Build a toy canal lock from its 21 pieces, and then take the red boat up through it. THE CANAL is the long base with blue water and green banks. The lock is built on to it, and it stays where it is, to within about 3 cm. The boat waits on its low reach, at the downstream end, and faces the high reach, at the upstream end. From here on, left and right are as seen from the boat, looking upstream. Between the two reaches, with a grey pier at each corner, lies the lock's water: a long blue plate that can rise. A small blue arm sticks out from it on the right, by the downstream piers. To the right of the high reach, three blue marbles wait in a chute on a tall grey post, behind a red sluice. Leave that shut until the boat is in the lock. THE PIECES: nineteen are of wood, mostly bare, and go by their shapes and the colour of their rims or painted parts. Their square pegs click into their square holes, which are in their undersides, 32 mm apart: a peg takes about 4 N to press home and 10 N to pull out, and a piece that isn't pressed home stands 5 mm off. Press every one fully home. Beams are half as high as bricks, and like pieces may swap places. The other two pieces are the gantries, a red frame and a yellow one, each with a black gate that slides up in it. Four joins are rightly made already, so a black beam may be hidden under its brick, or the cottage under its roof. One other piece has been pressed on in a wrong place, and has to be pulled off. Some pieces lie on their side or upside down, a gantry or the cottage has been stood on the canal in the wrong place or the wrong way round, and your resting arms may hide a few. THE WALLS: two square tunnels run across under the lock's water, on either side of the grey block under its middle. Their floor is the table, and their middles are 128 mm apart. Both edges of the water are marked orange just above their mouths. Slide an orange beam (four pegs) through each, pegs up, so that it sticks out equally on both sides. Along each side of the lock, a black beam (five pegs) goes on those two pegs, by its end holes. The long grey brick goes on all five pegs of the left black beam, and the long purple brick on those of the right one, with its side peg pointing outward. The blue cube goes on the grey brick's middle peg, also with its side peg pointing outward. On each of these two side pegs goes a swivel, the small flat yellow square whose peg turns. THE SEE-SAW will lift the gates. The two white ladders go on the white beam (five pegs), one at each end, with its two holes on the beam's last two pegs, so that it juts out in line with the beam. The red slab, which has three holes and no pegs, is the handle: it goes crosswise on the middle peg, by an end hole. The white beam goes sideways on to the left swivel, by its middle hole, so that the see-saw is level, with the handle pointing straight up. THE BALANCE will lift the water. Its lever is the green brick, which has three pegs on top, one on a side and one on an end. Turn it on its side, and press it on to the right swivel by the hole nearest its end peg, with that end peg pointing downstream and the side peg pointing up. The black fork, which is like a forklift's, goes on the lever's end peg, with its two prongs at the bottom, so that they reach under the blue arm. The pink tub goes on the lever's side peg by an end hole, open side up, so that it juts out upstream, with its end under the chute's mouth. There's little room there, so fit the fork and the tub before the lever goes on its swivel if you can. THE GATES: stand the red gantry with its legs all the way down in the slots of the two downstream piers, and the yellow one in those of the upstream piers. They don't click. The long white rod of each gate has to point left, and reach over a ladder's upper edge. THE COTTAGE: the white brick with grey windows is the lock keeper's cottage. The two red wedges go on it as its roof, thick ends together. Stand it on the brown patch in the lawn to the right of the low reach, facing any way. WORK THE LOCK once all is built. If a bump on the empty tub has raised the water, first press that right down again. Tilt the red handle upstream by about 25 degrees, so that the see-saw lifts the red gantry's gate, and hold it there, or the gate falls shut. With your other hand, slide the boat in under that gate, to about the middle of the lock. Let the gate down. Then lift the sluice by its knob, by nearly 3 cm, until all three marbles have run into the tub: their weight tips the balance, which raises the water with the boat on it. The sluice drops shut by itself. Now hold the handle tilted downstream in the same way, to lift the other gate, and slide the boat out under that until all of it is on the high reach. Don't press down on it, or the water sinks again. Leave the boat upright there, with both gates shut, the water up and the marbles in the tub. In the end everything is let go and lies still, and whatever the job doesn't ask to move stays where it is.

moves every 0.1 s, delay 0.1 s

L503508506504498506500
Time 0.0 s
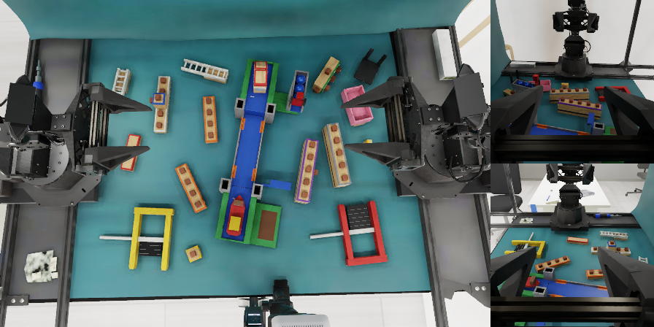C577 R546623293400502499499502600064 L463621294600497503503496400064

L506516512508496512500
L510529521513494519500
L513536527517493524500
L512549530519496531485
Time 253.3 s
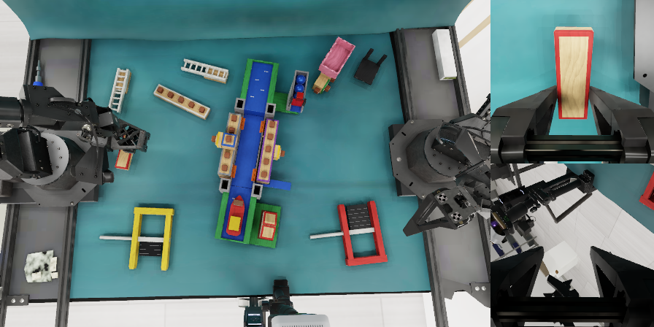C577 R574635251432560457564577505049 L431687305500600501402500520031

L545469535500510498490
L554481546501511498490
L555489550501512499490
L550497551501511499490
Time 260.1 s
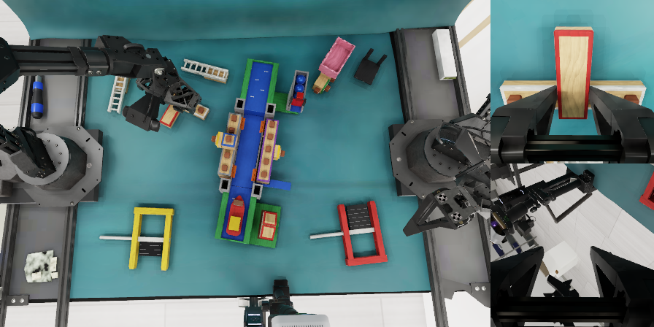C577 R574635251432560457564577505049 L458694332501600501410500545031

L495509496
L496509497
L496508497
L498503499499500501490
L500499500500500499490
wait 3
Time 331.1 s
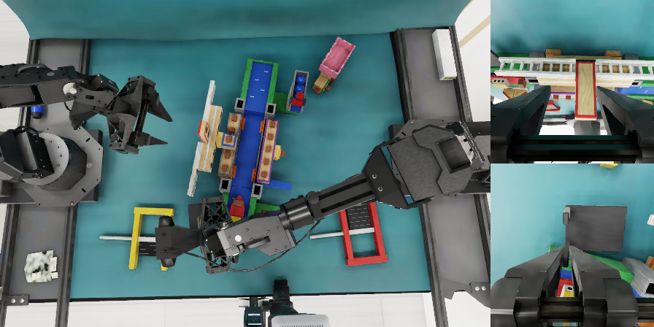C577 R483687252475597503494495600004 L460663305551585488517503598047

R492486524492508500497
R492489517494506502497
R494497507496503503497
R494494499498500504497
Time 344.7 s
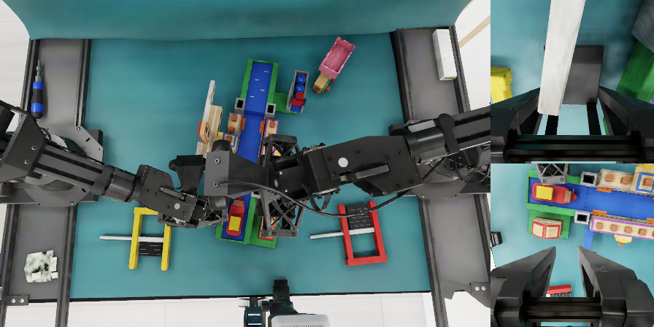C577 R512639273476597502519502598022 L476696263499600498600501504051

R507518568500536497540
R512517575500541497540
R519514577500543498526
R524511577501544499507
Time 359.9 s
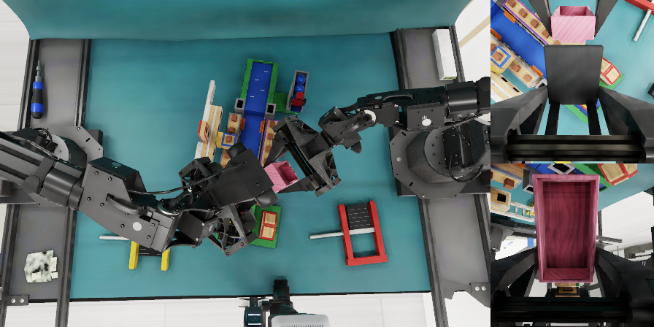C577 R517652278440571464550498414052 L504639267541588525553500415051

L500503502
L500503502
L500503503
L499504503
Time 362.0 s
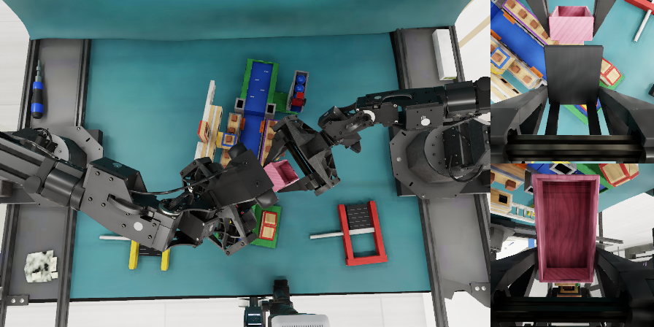C577 R517653278439571464550498413052 L503639267541587526553501415051

L498490495
L497491495
L497492497499500497490
L498494497499500497490
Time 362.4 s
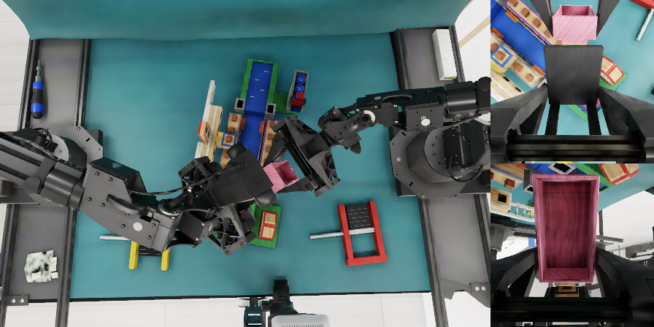C577 R517652278439571464550498413052 L503639268540588526553501415051

L499495498
L499496498
L500495498
L499494497
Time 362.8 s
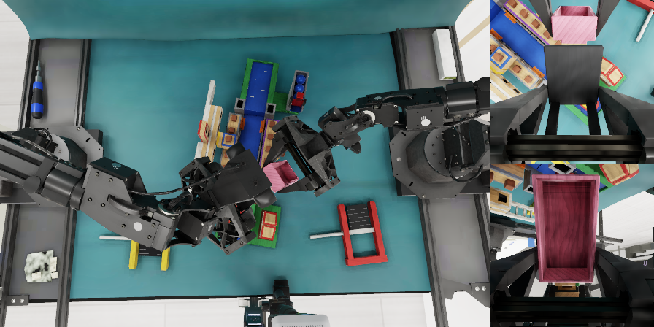C577 R517652278439571464550498413052 L504640268542587526553500415051

L498494497
L498494498
L498494498
L498494497
L498494498
L498494498
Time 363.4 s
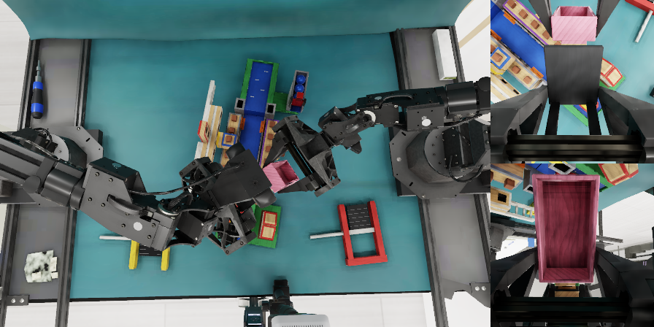C577 R517652278439571464550499413052 L503640268542587526553499415051

L499495498
L499497498
hold
hold
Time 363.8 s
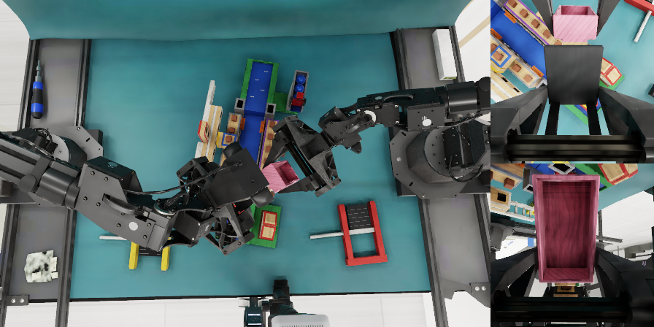C577 R518652277440571463551498414052 L503639268542587526553499415051

L501500498
R499500502
R499500502
R499501502
R500501502
R500500502
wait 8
L501499498
L501498496
L501499496
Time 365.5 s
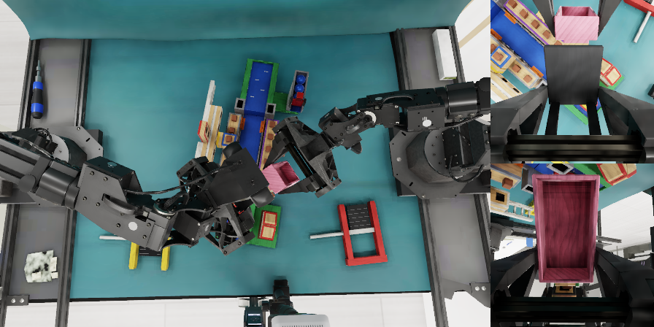C577 R517652277440571463551499414052 L503638267543587526553499415051

L502500497
L502501498
L503501499
L502501499
L502501499
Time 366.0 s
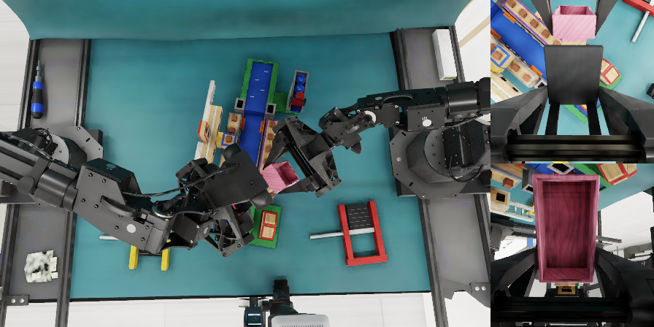C577 R517652277440571463550499414052 L503638267543587525553499415051

L502502499
L501502499
L501502499
hold
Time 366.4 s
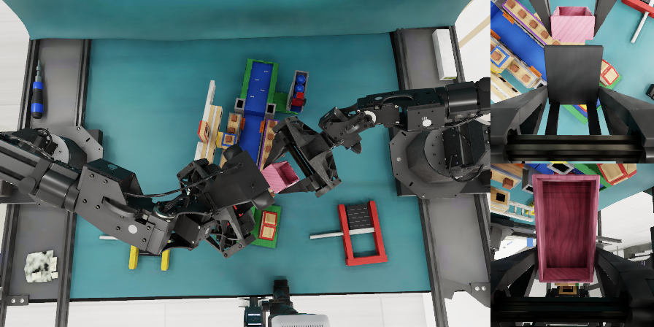C577 R517652277440571463551499414052 L503638266543587526553499415051

hold
hold
hold
L499500501
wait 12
L499500501
hold
L499499502
L499498502
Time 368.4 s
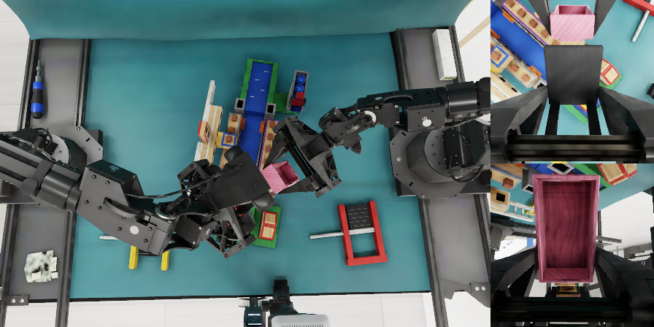C577 R517652277440571463551499414052 L503639266542587526553499415051

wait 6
L500500501
L501501501
L501502501
L502502502
L501502502
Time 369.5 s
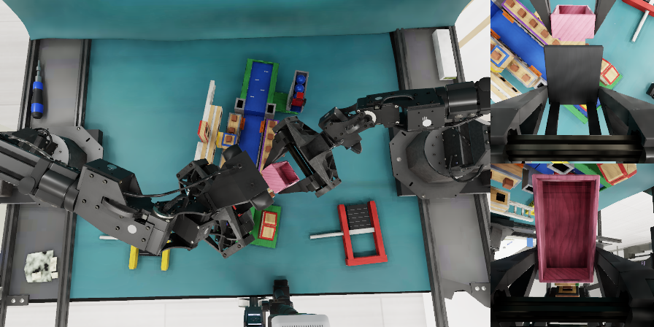C577 R517652277440571463551499414052 L503639266543587525553499415051

L501503502
L501503502
L502503502
L502504502
L502503502
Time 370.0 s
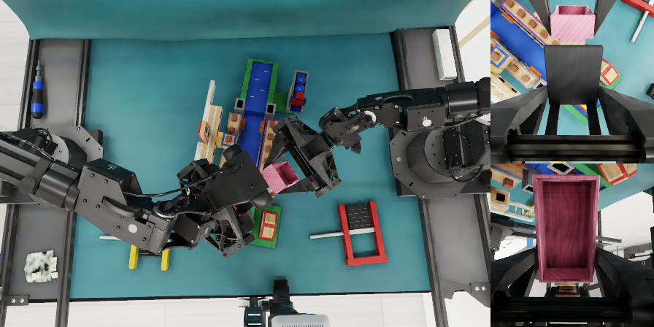C577 R517652277440571463551499414052 L503639267543587525553498415051

L501504501
L501503501
L501503501
L501503501
L501503501
L501503501
L500504500
L500503500
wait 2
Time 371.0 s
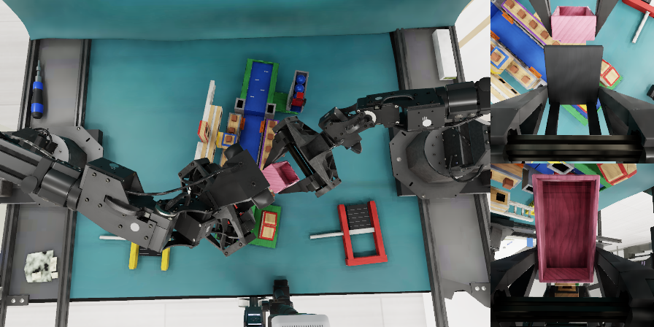C577 R517652277440571463551499414052 L504640267543587526553499415051

hold
L500501500
L501502500
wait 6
R499498499 L501503501
R499497499500500501490 L502505504500500501490
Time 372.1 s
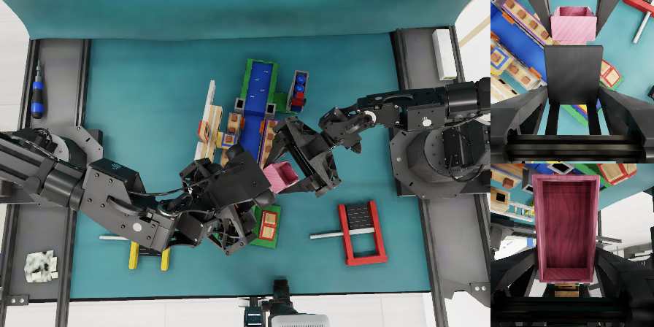C577 R518652277440571464551499414052 L504640267543587525553499415051

R499494498 L503508506501499501490
R497491498499501503490 L503511508501499502490
R497489497499501503490 L503513510501498503490
R496486496498501504490 L502513511501498503490
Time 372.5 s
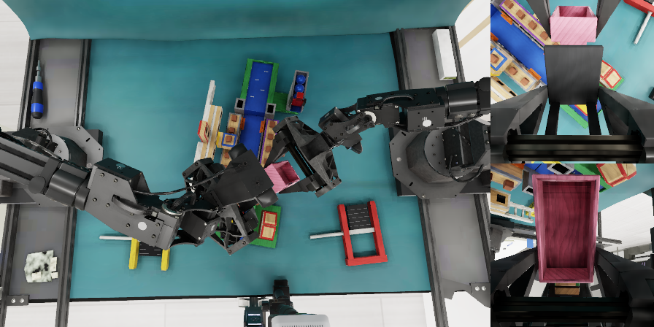C577 R518653277440571464550498414052 L505642268542587526553499415051

R495485496498500505490 L502514511501497503490
R494483495498501505490 L502514513502497503490
R494483496498501505490 L502513514502497503490
R494483495498501505490 L502510514502497502490
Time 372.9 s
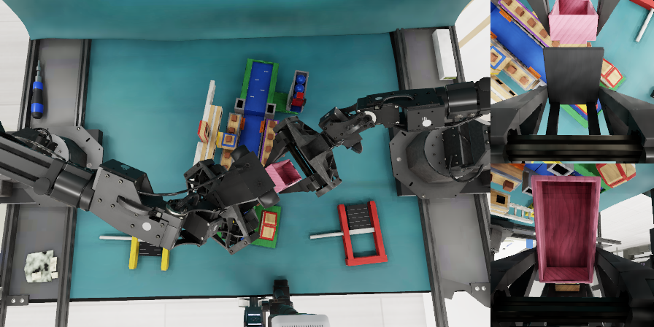C577 R518653277440572464551499414052 L505644267541588526553500415051

R496490498499501503490 L501501508501499500490
R498497500499501501490 L500492502500500498490
R498496499 L500492502
R498496499 L501493503
R498496499 L501492503
R498496499 L500494503
R498496499 L501492503
R498496499 L501493503
R498496499 L500494503
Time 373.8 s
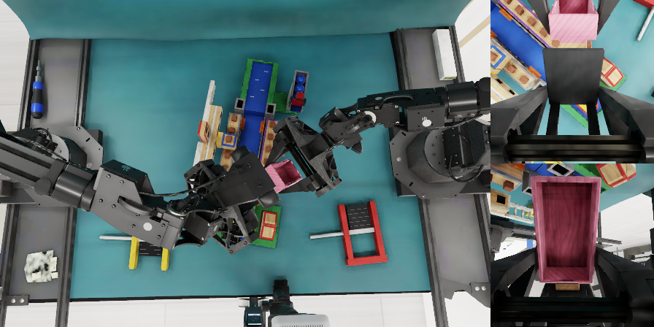C577 R518653277440571464550498414052 L504644267541588526553500415051

R499496499 L501494502
R499496499 L501494502
R499496499 L501497501500500499514
R499497499 L500501500500500500512
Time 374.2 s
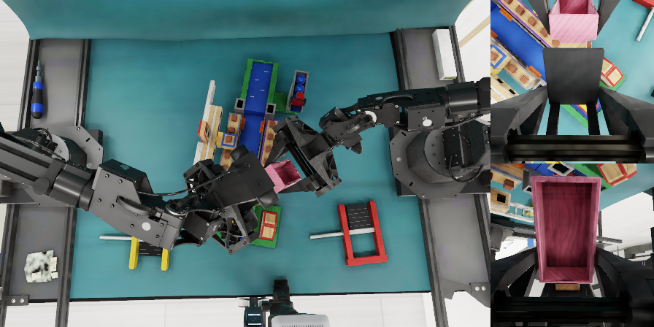C577 R518652277439571464550498413052 L504643268541588526553500415052

R499498499 L498496498500500501509
L494491494
L491483490
L489477487
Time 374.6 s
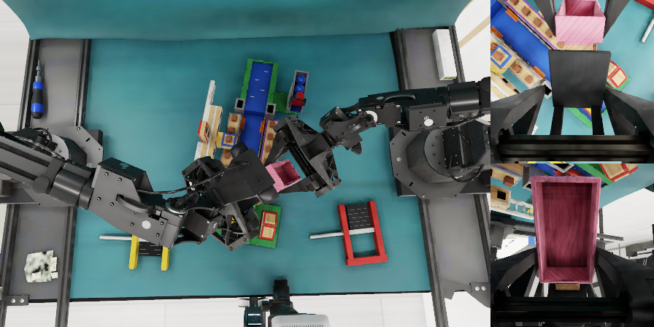C577 R517651277438570464549498413052 L503641269539588528555502417060

R501502500 L488474486
R501502500 L489474486498502499500
R501502501 L493483488498502499500
L496491489
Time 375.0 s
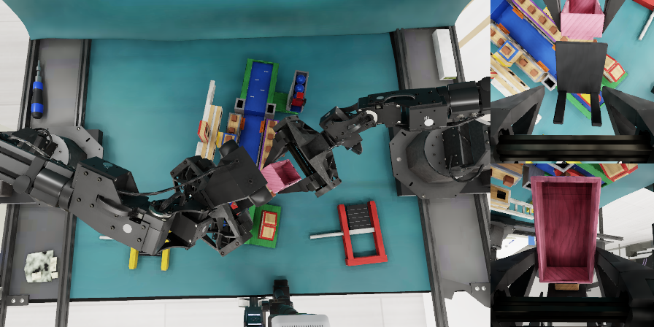C577 R517651277439570464550498413052 L500635268539588527555501417060

L497495490
L498496491
L498496491
L498496491
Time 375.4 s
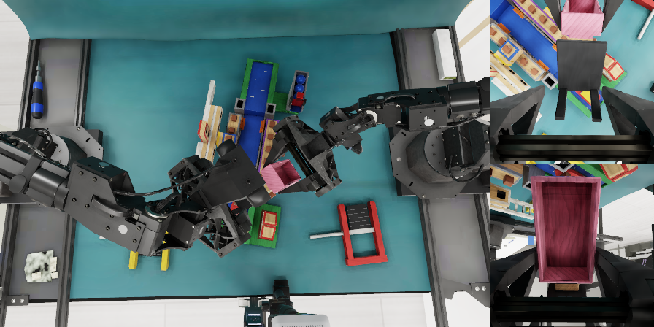C577 R517651277439570464550498413052 L500634267539588527555501416060

L498496492
L499498495
L500499498
hold
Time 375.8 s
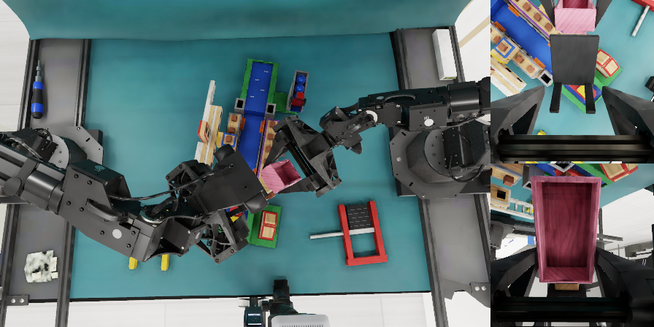C577 R517651277439570464550499413052 L500634265540588526554500416060

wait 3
R491501503 L500487501
R481501507 L500473501
R464499507 L500487502
R452496508 L501508502499500501500
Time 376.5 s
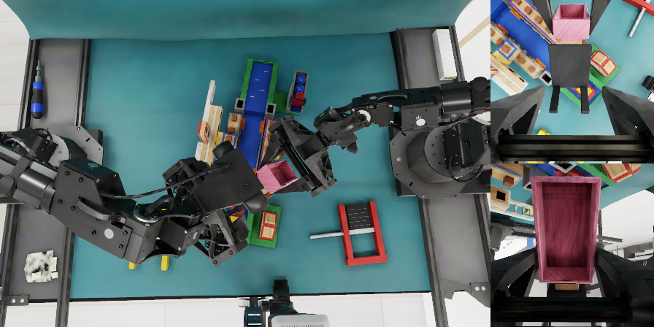C577 R510652278440571463551498414052 L500628265541588525553499415060

R483504507510490496490 L501514502
R519512507520480491490 L500512503
R545511513526474486490 L500509505
R554505519529472485490 L500508505
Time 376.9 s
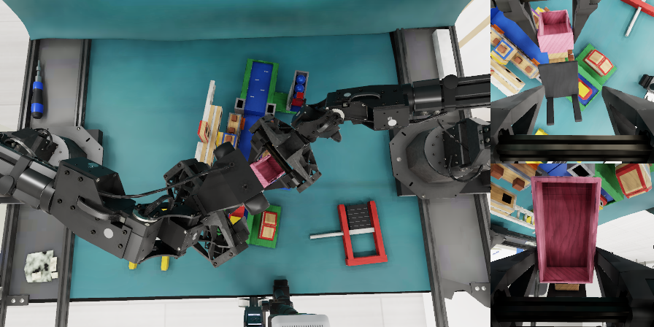C577 R514658280455583467566506425052 L500629264541588524552498415060

R557496529530472484490 L499508505
R557494535531472484490 L499508505
R556500542531473482490 L500506504
R554505545531474481490 L500504502
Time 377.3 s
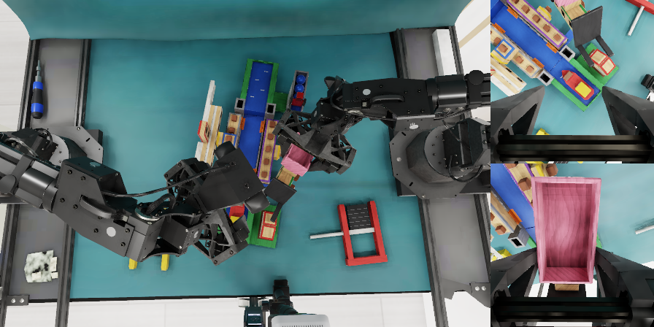C577 R537659293486599493591510459052 L500631265540588524553499415060

R544527540526480484490 L500503501
R534545533520484487490 L500502500
R516550523514488491490 L500502500
R503549518509491493490 L500502500
